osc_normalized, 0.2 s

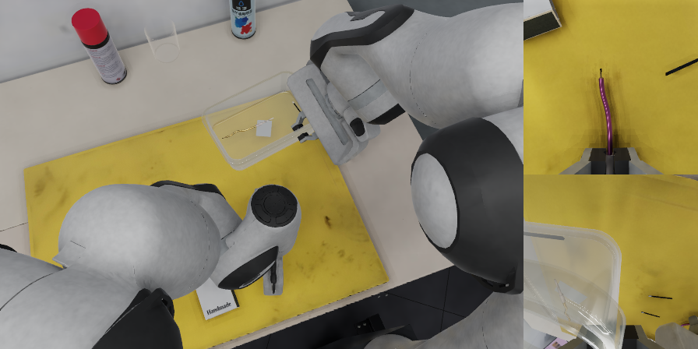R 483 -239 152, 6 67 -74, -96 -17 -24, 12. L 304 -110 38, 0 -1 -100, 95 -33 1, 5. Camera 118 -21 918, 37 -13 -92, -34 -94 0

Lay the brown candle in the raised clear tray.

[0.000, 0.000, 0.000, 0.000, 0.000, 0.000, 1.00, 0.111, -0.027, 0.276, -0.005, -0.004, 0.088, 1.00]
